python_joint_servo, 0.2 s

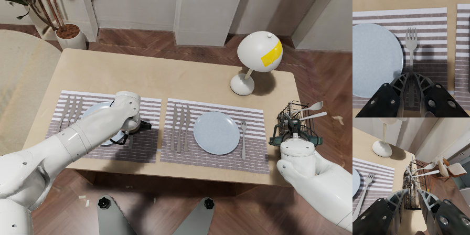R joints 8 -9 -30 -110 95 30 -53, 482 -463 176, 64 -46 -61, -15 -86 49, 27. L joints 23 -62 -8 -72 -134 44 66, 518 118 32, 19 2 -98, -5 -100 -3, 9. Camera 148 9 849, 48 -7 -88, 1 -100 9
right.servo_j([0.148, -0.157, -0.522, -1.925, 1.662, 0.518, -0.928])
right.gripper.move(0.027)
left.servo_j([0.407, -1.089, -0.137, -1.255, -2.346, 0.767, 1.148])
left.gripper.move(0.009)

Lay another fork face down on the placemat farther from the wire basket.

right.servo_j([0.133, -0.176, -0.528, -1.892, 1.656, 0.488, -0.916])
right.gripper.move(0.028)
left.servo_j([0.414, -1.104, -0.130, -1.220, -2.317, 0.771, 1.114])
left.gripper.move(0.000)
